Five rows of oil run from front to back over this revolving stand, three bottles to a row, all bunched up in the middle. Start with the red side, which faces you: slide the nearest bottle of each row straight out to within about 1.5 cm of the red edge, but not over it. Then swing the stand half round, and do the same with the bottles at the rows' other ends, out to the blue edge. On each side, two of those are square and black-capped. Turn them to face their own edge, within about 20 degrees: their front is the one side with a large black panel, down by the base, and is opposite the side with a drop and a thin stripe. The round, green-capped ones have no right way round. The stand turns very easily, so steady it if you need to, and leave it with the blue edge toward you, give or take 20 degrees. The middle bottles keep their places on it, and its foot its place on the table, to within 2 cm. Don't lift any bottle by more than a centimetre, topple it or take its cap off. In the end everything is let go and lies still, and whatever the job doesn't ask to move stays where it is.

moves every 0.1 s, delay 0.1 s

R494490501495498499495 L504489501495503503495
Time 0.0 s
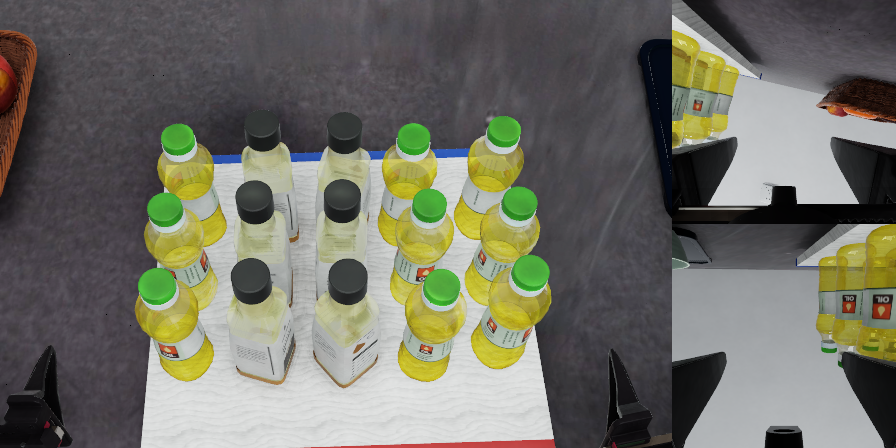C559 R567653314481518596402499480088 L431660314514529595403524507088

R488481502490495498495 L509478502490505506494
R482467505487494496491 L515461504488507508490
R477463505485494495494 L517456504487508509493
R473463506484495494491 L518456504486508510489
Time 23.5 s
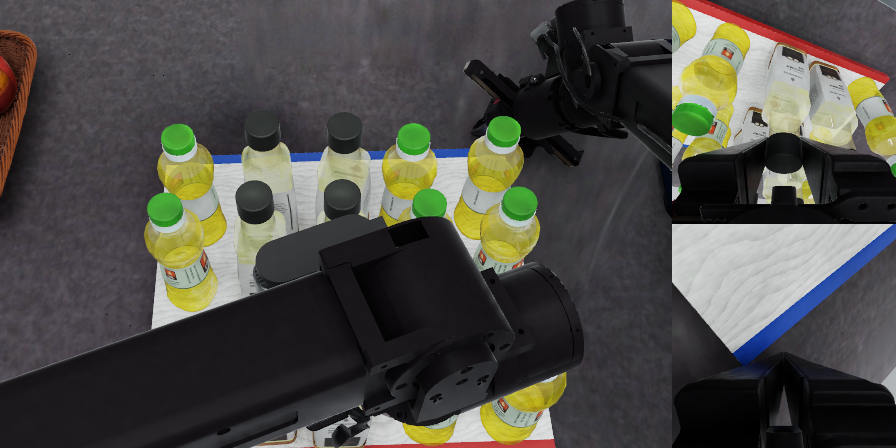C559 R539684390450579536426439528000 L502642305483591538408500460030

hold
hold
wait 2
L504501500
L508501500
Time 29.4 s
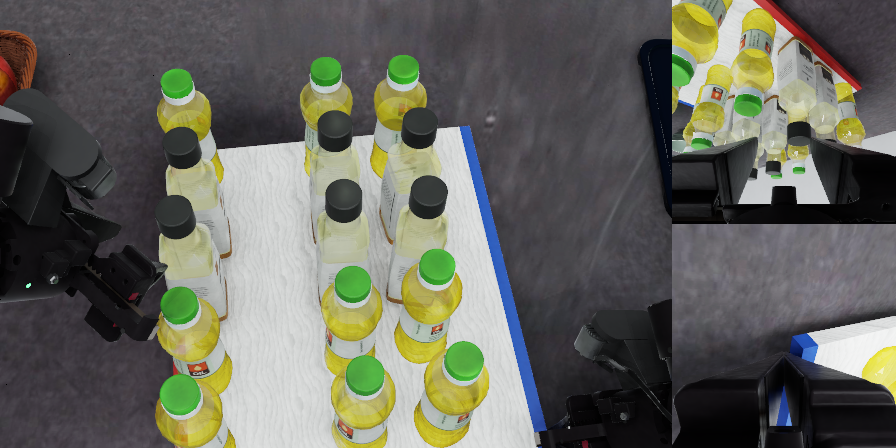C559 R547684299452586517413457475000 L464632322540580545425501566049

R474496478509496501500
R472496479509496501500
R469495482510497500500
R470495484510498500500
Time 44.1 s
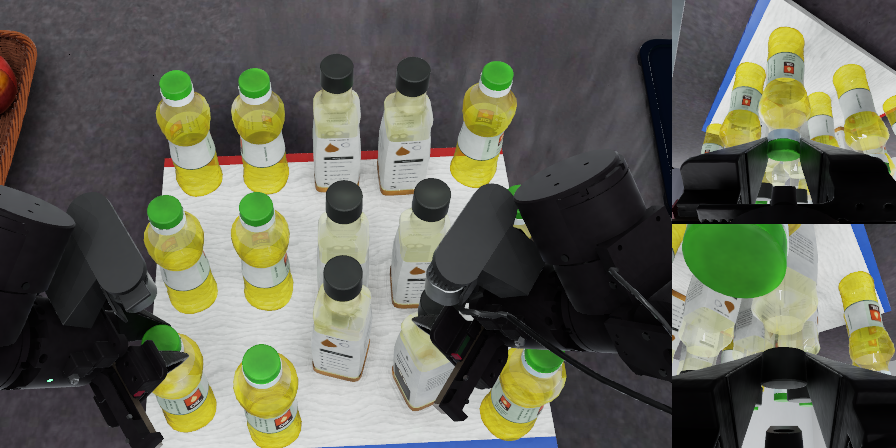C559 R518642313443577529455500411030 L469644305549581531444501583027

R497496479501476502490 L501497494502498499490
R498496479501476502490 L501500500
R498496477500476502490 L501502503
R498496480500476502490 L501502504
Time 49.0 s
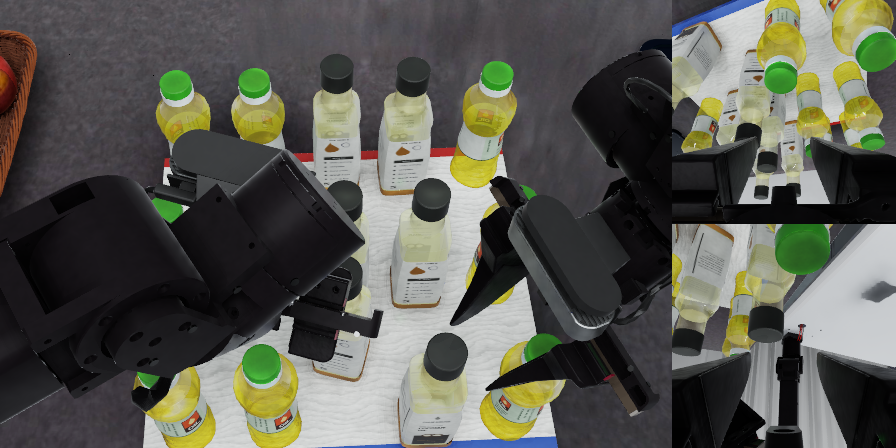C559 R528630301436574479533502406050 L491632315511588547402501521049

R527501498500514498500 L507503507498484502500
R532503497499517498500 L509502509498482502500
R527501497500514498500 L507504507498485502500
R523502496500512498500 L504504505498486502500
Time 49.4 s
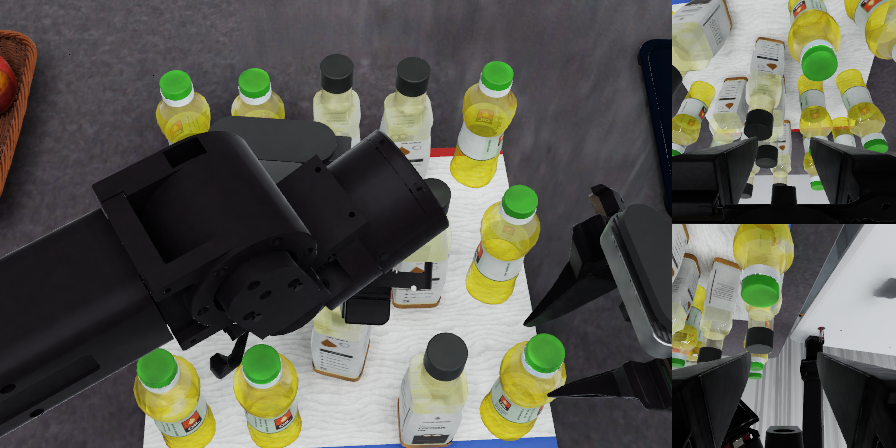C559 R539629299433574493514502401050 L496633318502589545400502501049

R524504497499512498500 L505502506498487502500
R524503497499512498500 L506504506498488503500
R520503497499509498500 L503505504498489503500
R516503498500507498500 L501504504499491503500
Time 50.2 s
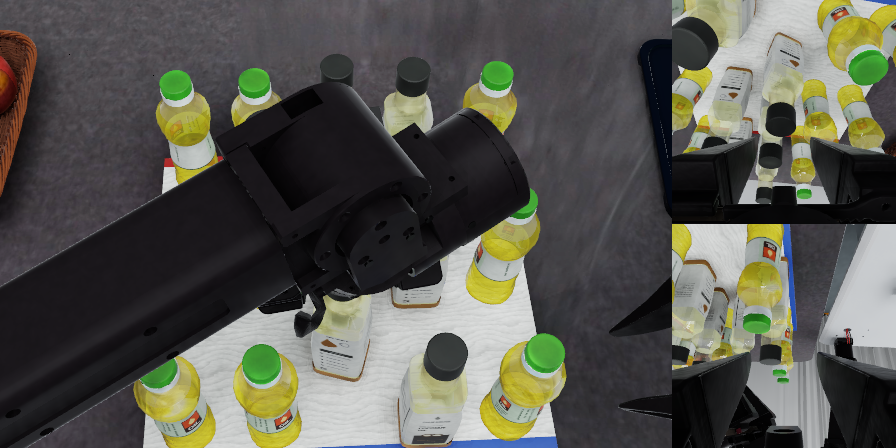C559 R550629298433574506492502400050 L501633321494591541402503479049

R510503498499505498500 L499503503499494503500
R510503498499505498500 L498504502499495503500
R507504499499503498500 L497504502499497503500
R504504500 L496503501500498503500
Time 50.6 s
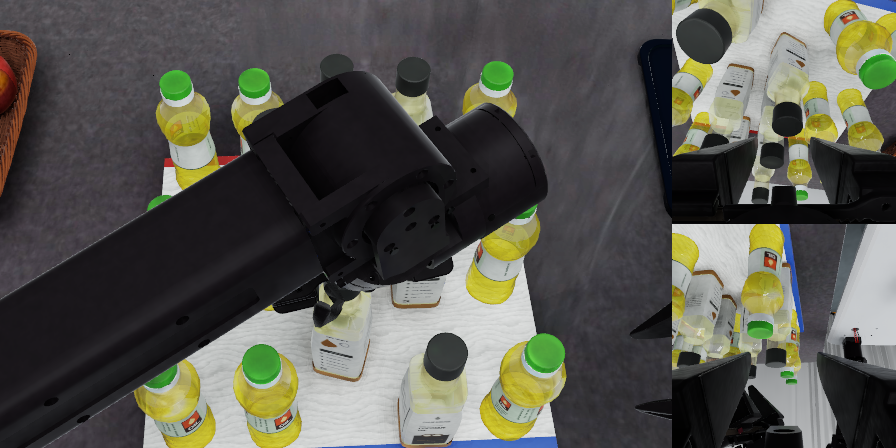C559 R552629297434574510488502401050 L502633321492591540403503475049

R503503500 L496503501500499503500
R503503500 L496504501500499503500
R502503500 L496503501500500503500
R502503500 L496503501500500503500
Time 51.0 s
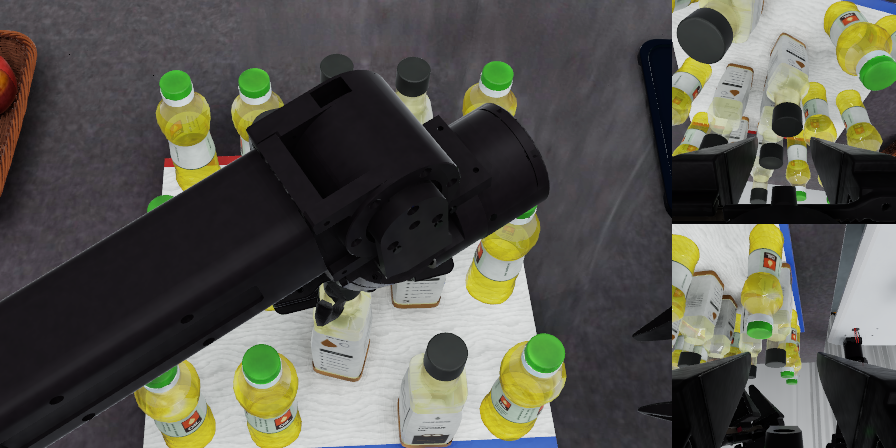C559 R552629297434574510488502401050 L502634321491591540403502474049

R503503500 L497502500
R503503501 L498502500
R502502501
hold
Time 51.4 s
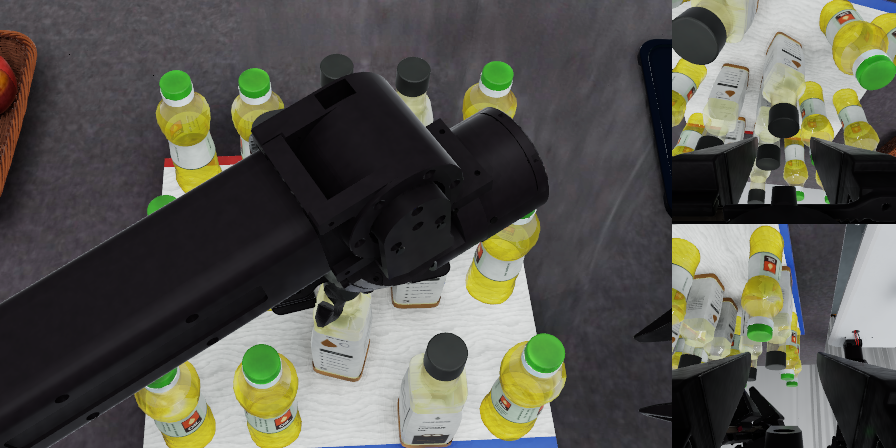C559 R552629297435575510488502401050 L501634321489591540403500474049

hold
hold
L500514500500492500500
L499528500500484500500
L500525501500487499500
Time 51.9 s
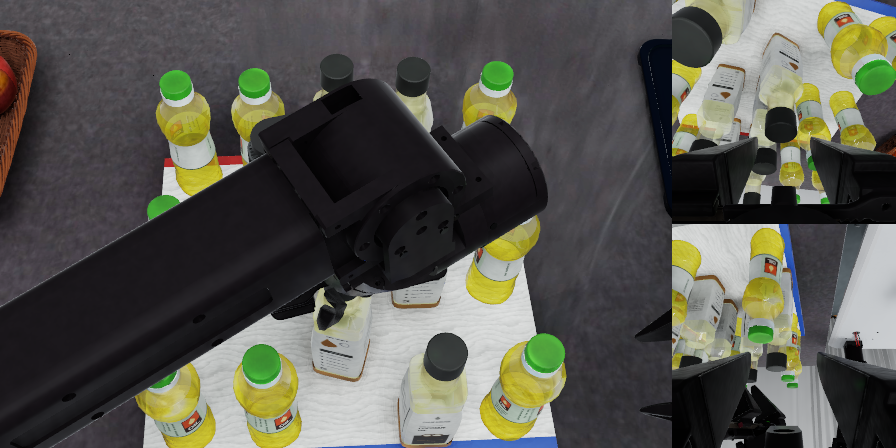C559 R552629297435576510488502401050 L500639321484591538406498466049

L502513501501493498500
L502502501501498498467
L501499500501499499467
L501495500501500499479
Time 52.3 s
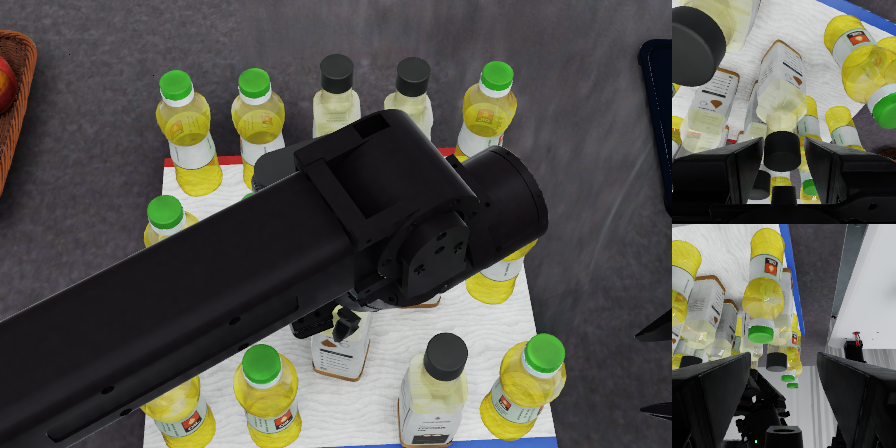C559 R552629297435576510487502401050 L501643321483591538408499461029

L500493500501500499488
L503493498501507499488
L506494496501514499488
L507494489501520499490
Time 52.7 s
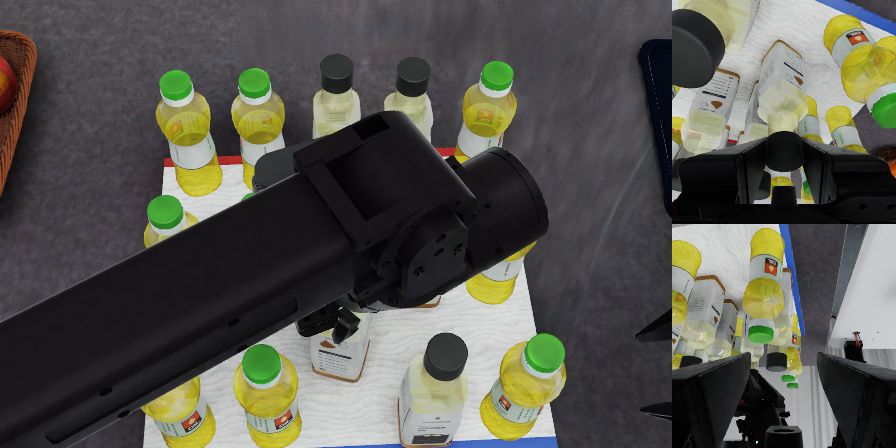C559 R552629297435576510487502401050 L501643320486591539405498469029

L507494485501523498490
L507494482501524498490
L507494482501524498490
L508494482501524498490
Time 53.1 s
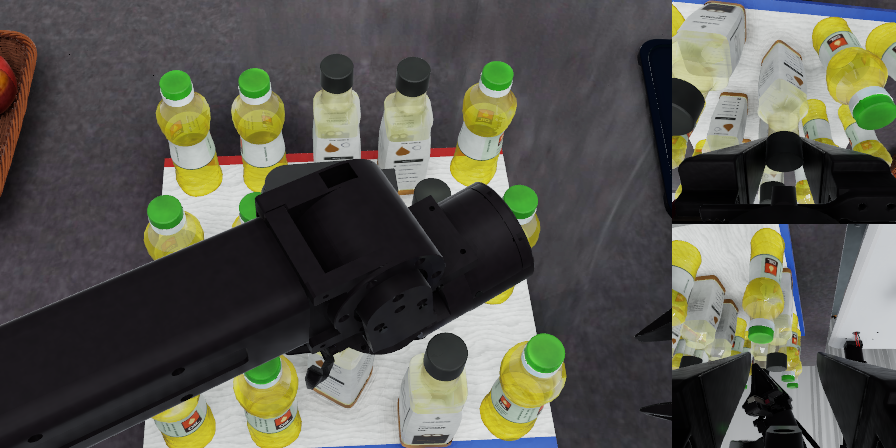C559 R552629297435576510487502401050 L502643313496591541400497497029

L508494482500524498490
L508494481500524497490
L508494483500522497490
L508494487500517497490
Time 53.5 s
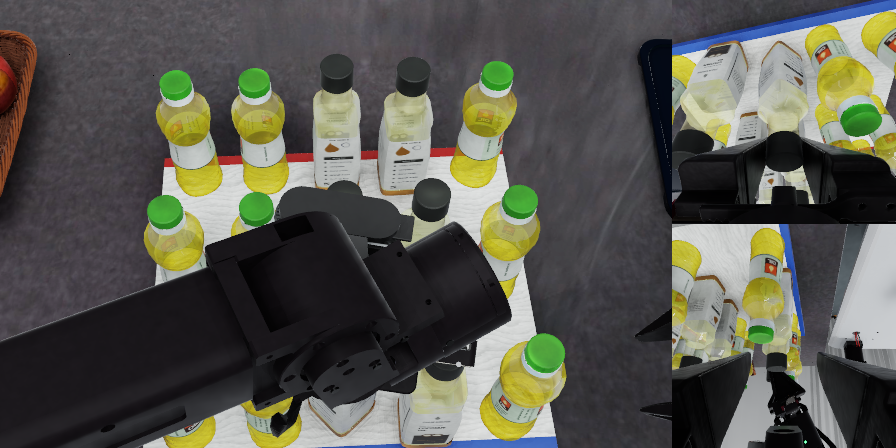C559 R552629297435576510488502401050 L502643308506591540402497521029

L507494491501517497490
L507494492501520496490
L507494493500524497490
L507494495499525497490
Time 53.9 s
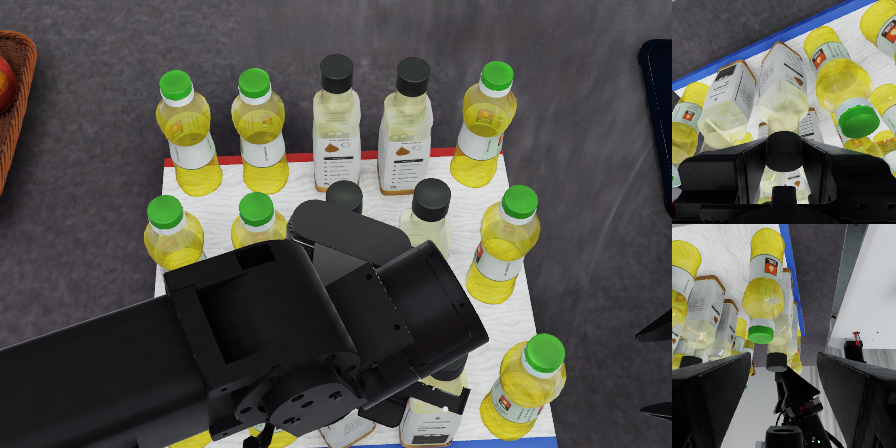C559 R552629297435576510488502401050 L503643305515592538409497542029

L507493497500525497490
L507494497500525496490
L507493496500525496490
L507493496500525496490
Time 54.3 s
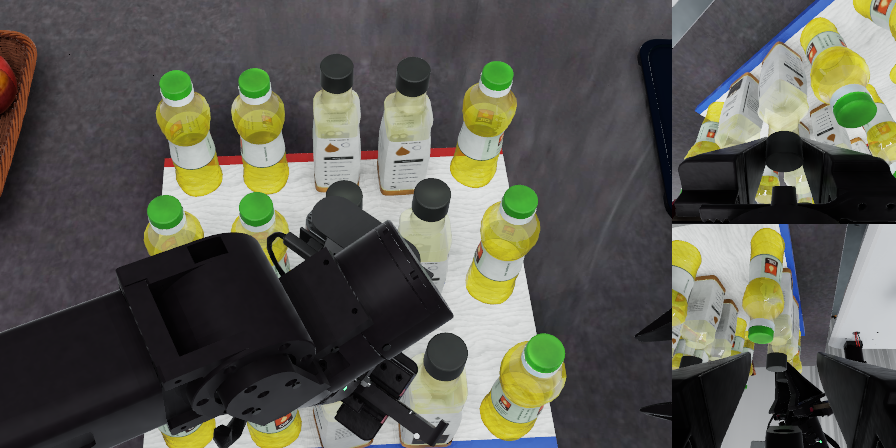C559 R552629297435576510488502401050 L503643304524592531424498566029

L507493496500526496490
L507493496500526496490
L507493496500526496490
L507493495500526496490
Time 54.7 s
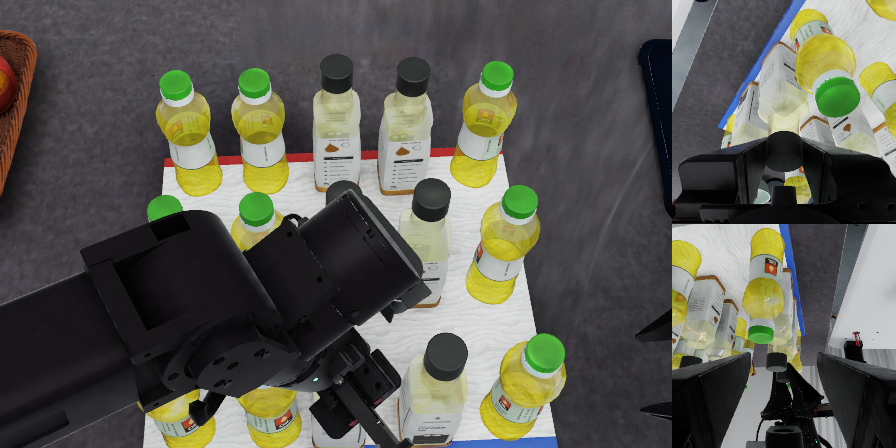C559 R552629297435576510488502401050 L503643304531592522446498584029

L507493494500526496490
L507493493499526496490
L507494493499526496490
L507494494499526496490
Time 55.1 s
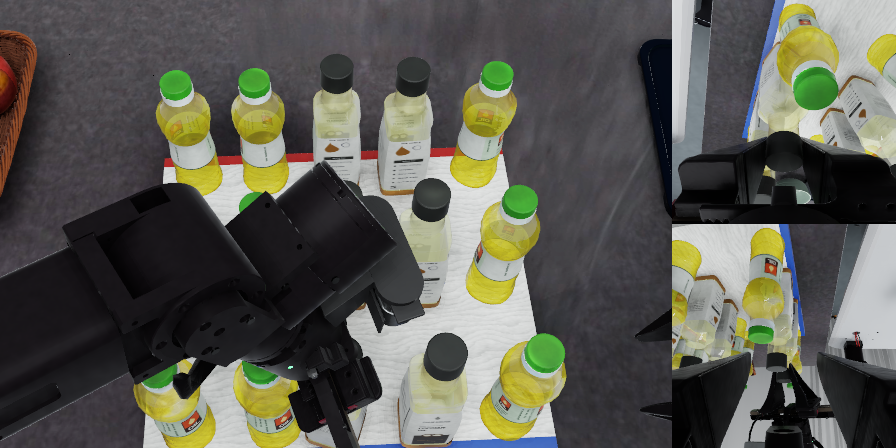C559 R552629297435576510488502401050 L502643304536592512472498596029

L507493493498526496490
L506494493498527496490
L506494492498527496490
L505494492498526496490
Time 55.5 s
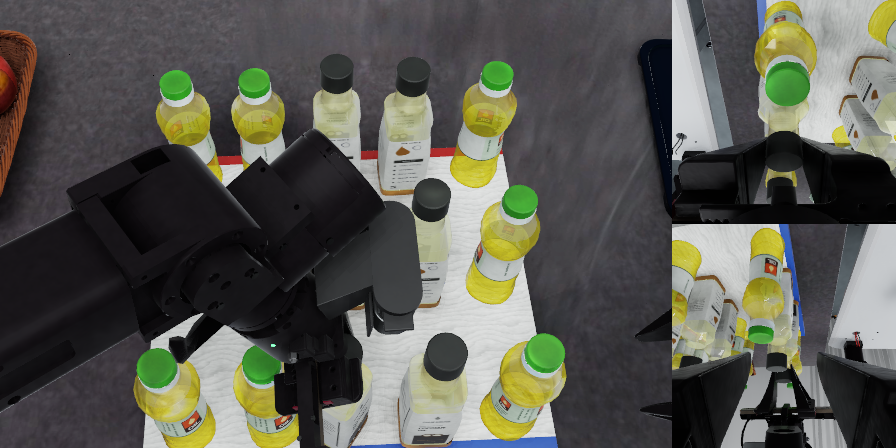C559 R552629297435576510488502401050 L503643304538593501501499600029

L505494492498526496490
L504494492497526496490
L504494491497526496490
L503494491497526496490
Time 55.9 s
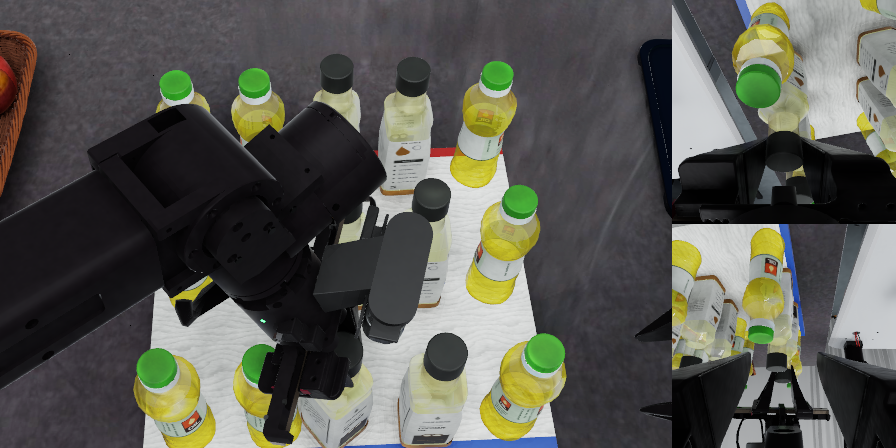C559 R552629297435576510488502401050 L503643304535593488533500594029

L503494491497526496490
L503494491497525496490
L503494491497525496490
L503494492496525496490
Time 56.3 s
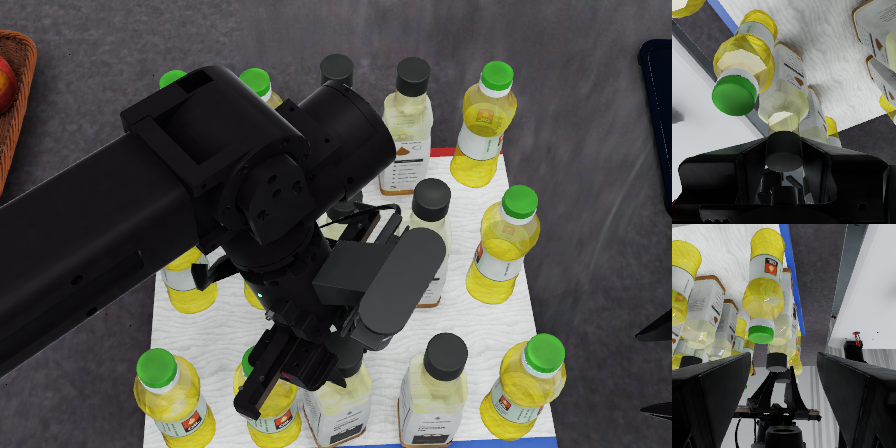C559 R552629297435576510488502401050 L503643304530593478559500581029

L504494493496523496490
L505494494496520496490
L505493493496513496490
L504493493496506496490
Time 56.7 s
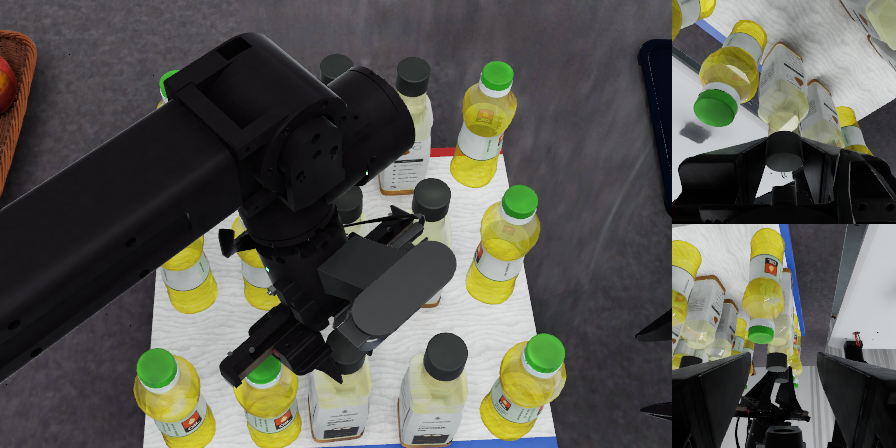C559 R552629297435576510488502401050 L503643305524593472574501568029

L504493492496502496490
L504494493496501496490
L504494493496501496490
L505493493496501496490
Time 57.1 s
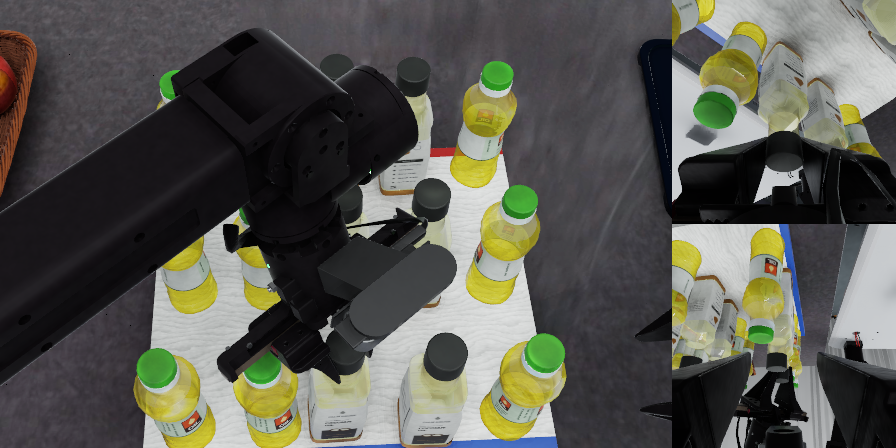C559 R552629297435576510488502401050 L503643304524592471575502566029

L504494495497500496490
L503496497498500497490
L501498499
hold
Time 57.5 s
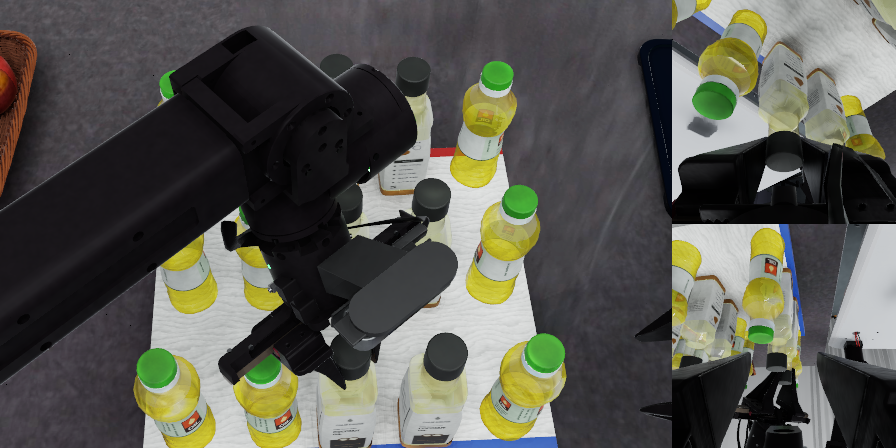C559 R552629297435576510488502401050 L504642303527591468575501566029

hold
hold
L503500503
L505500507
L504503506
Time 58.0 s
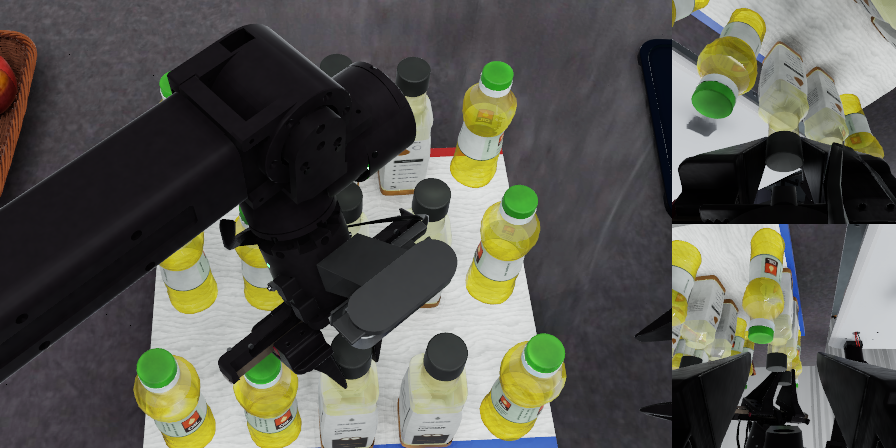C559 R552629297435576510488502401050 L505641304528591468575500566029

L501508502
L500507500
L500504501
L501502501500500501522
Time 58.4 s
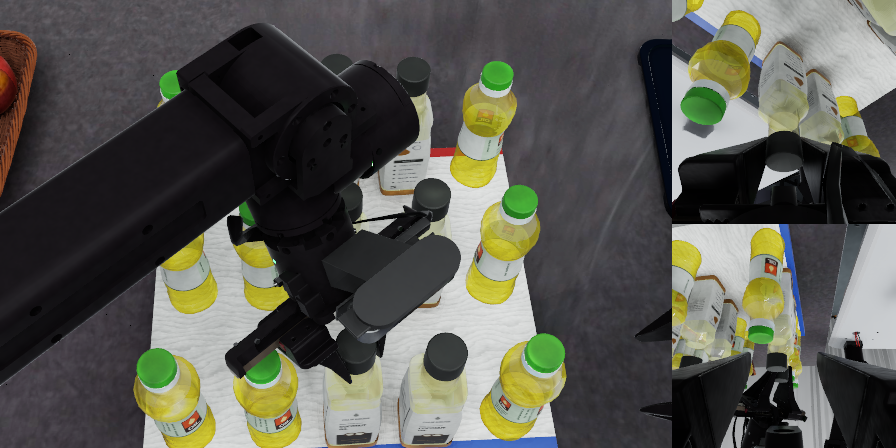C559 R552629297435576510488502401050 L505643304528591468575501566031

L500501500500500501522
L500485501500492501516
L499471502500484502500
L488476500500480502500
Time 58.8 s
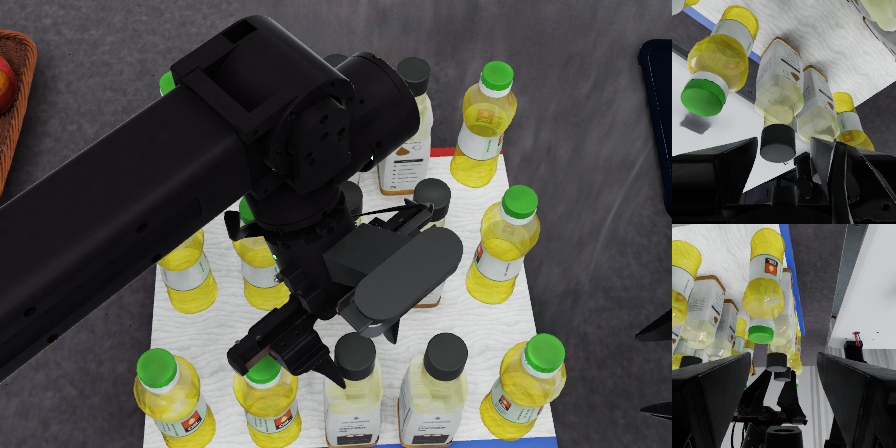C559 R552629297435576510488502401050 L506636304532590471567499574049

L477490497500480502500
L468499498500480502500
L465500501502479502500
L472500503502484502500
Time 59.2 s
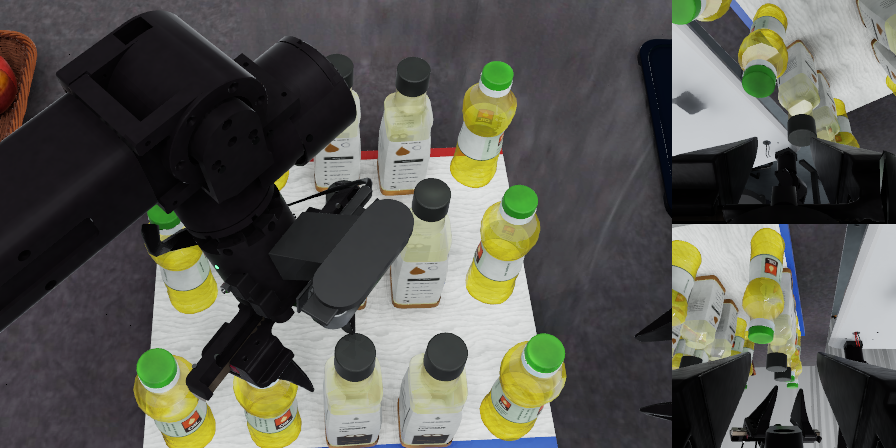C559 R552629297435576510488502401050 L494633301538590478548501588049

L472500502502485502500
L467501501501483502500
L471500501502485502500
L471500501502485501500
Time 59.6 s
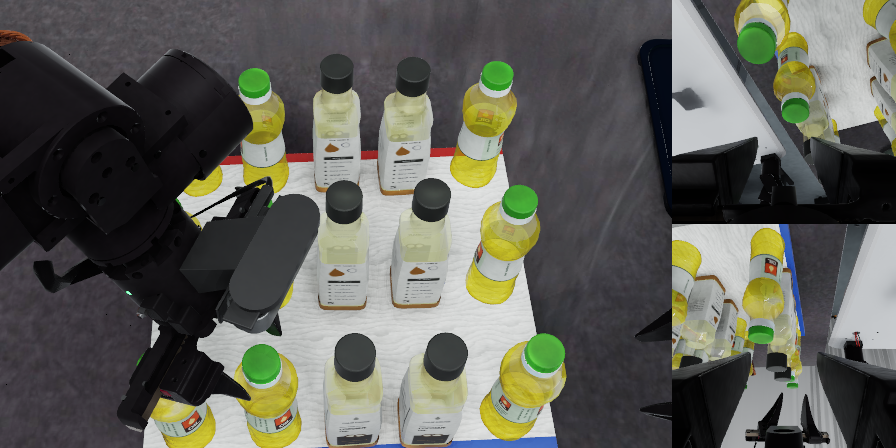C559 R552629297435576510488502401050 L484632300540590484533501594049

L467501501502483502500
L470499501502485502500
L470499501502485502500
L465501500501483502500
